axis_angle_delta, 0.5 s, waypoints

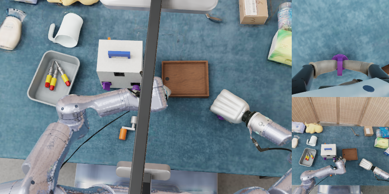R 339 -238 26, 0 0 -100, 45 89 0, 7, tips 4 104 104, -9 115 134, -17 88 82, -34 80 76, -54 84 76. L 380 58 54, 27 84 -47, 3 -50 -87, 25, tips -10 100 120, 7 122 146, 12 80 78, 30 77 73, 48 81 67. Camera 2 -10 1221, 30 3 -95, 9 -100 0

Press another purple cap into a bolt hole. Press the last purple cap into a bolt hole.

right position: 0.0 0.0 0.0; rotation: 0.57 -0.51 0.65 0.1; gripper: 0.0; thumb: 0.0 0.0 0.0; index: 0.0 0.0 0.0
left position: 1.4 0.3 0.0; rotation: -0.30 -0.92 -0.26 1.6; gripper: 0.0; thumb: 0.0 0.0 0.0; index: 0.0 0.0 0.0
